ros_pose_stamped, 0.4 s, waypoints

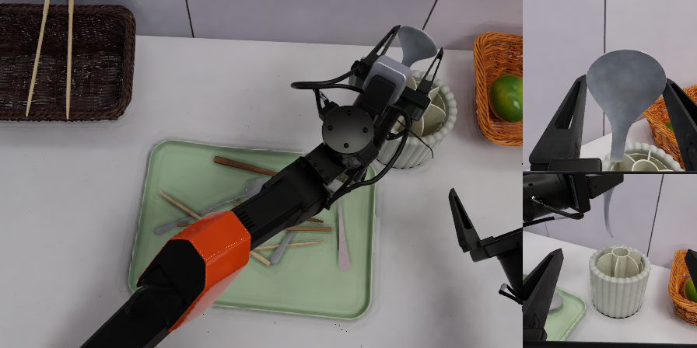R 313 -249 235, 92 38 7, 38 -93 2, 97. L 488 -155 267, 86 -49 13, -50 -87 2, 59. Camera 71 27 925, 33 2 -94, 5 -100 0
right_pose: {position: {x: 0.3133, y: -0.2487, z: 0.2345}, orientation: {x: -0.667, y: -0.138, z: -0.720, w: 0.135}}
right_gripper: {position: 0.0968}
left_pose: {position: {x: 0.4879, y: -0.1551, z: 0.2669}, orientation: {x: 0.640, y: -0.165, z: 0.723, w: 0.200}}
left_gripper: {position: 0.0585}

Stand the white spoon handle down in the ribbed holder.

right_pose: {position: {x: 0.3133, y: -0.2488, z: 0.2345}, orientation: {x: -0.667, y: -0.137, z: -0.720, w: 0.134}}
left_pose: {position: {x: 0.5080, y: -0.1633, z: 0.2088}, orientation: {x: 0.665, y: -0.183, z: 0.684, w: 0.237}}
left_gripper: {position: 0.0174}
